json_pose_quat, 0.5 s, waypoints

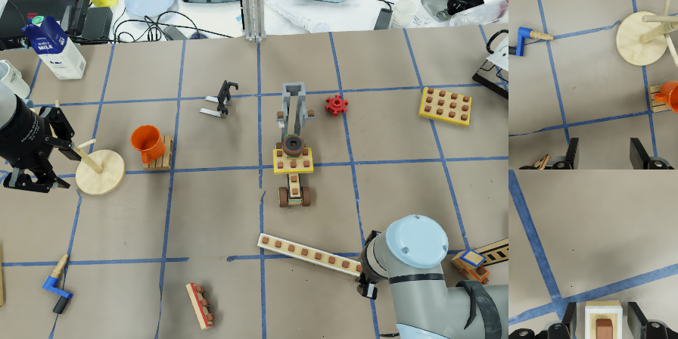R 276 -230 16, 0 0 -100, -95 31 0, 49. L 417 322 309, 0 0 -100, 99 -17 0, 49. Camera 177 -20 802, 42 4 -91, -2 -100 -5
{"right": {"position": [0.276, -0.230, 0.016], "rotation": [0.000, -0.587, 0.809, 0.003], "gripper": 0.049}, "left": {"position": [0.417, 0.322, 0.309], "rotation": [0.000, -0.765, -0.644, 0.000], "gripper": 0.049}}

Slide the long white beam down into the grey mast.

{"right": {"position": [0.276, -0.230, 0.015], "gripper": 0.046}, "left": {"position": [0.417, 0.322, 0.308]}}
